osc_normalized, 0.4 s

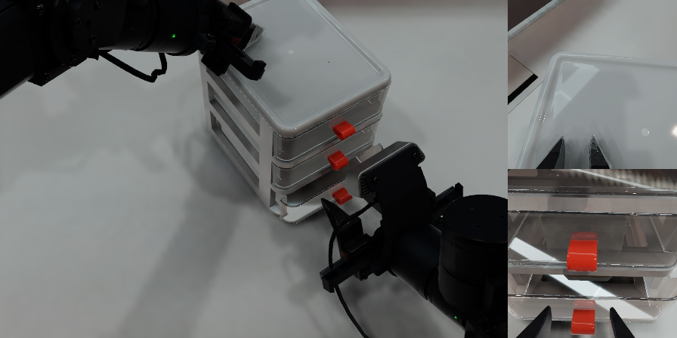R 405 -111 37, 79 50 -35, 54 -84 0, 41. L 529 -9 168, 52 -63 -58, -77 -64 -1, 13. Camera 71 -3 601, 55 -2 -83, -3 -100 0

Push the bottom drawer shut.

[0.095, 0.055, -0.010, 0.000, 0.000, 0.000, 0.09, 0.002, 0.001, -0.002, 0.000, 0.000, 0.000, 0.71]
